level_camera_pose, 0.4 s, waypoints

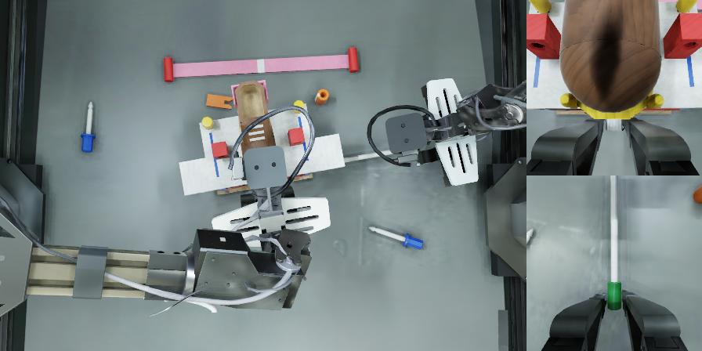R 245 676 94, -25 96 -10, -17 6 98, 15. L 3 636 19, -8 87 48, 98 0 17, 16. Camera 714, -1 100 7, 100 1 0
R561669273475596490483506598015 L501659255492587548598500517016

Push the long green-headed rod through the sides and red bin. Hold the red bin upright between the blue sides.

R560669274475596490482505598000 L501658255492587548598499518000
